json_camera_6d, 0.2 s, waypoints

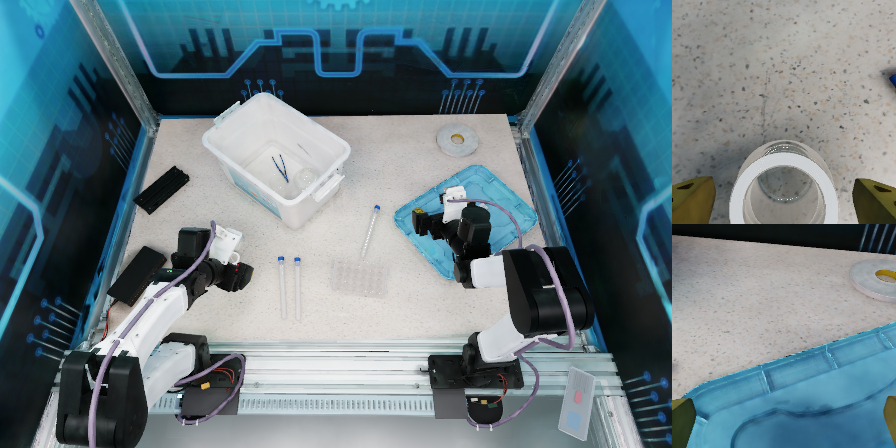R 257 -42 1025, -20 -59 78, 97 -21 8, 93. L -250 100 985, 23 -4 97, 92 34 -20, 67. Camera 953, 0 -50 -87
{"right": {"position": [0.257, -0.042, 1.025], "rotation": [-0.117, -0.778, -0.618, 0.974, -0.212, 0.083], "gripper": 0.093}, "left": {"position": [-0.250, 0.100, 0.985], "rotation": [0.317, -0.941, -0.116, 0.921, 0.335, -0.201], "gripper": 0.067}}

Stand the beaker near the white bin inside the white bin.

{"right": {"position": [0.256, -0.043, 1.025], "rotation": [-0.117, -0.777, -0.618, 0.973, -0.213, 0.084], "gripper": 0.093}, "left": {"position": [-0.247, 0.097, 0.990], "rotation": [0.317, -0.941, -0.121, 0.920, 0.336, -0.200], "gripper": 0.067}}
